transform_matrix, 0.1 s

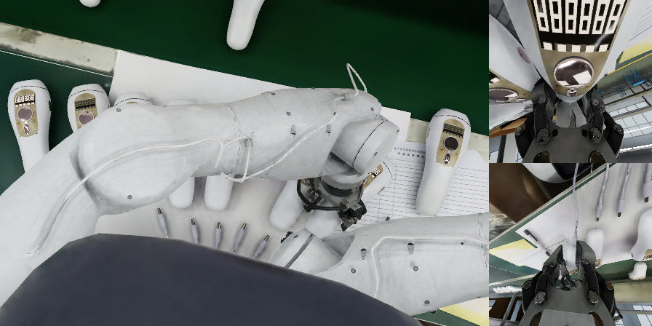R 209 -110 84, 11 -5 -99, 46 89 1, 24. L 287 -141 49, -35 -12 -93, -43 -86 28, 54. Camera 190 -10 974, 16 4 -99, 24 -97 0
right matrix: -0.884 0.456 0.105 0.209 0.453 0.890 -0.048 -0.110 -0.115 0.006 -0.993 0.084; gripper: 0.024
left matrix: 0.834 -0.426 -0.351 0.287 -0.493 -0.862 -0.123 -0.141 -0.250 0.275 -0.928 0.049; gripper: 0.054

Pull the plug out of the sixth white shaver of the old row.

right matrix: -0.883 0.457 0.104 0.209 0.455 0.889 -0.052 -0.107 -0.116 0.002 -0.993 0.080
left matrix: 0.835 -0.416 -0.360 0.284 -0.487 -0.864 -0.132 -0.143 -0.256 0.285 -0.924 0.049; gripper: 0.041
